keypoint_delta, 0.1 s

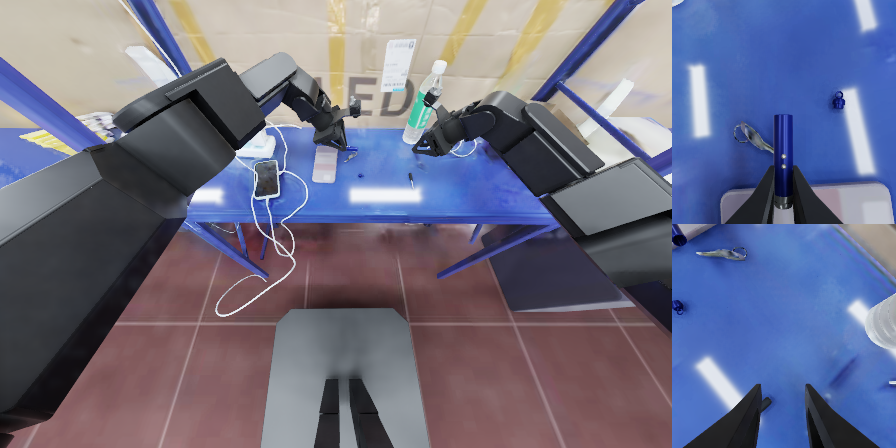R 233 354 445, -42 80 44, 67 -5 74, 29. L 21 376 474, 55 83 3, -15 14 -98, 11. Base. Camera 446, 0 87 49, 100 0 0

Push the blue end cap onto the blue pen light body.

R480501499491500486491499498 L494499501503498513500501490
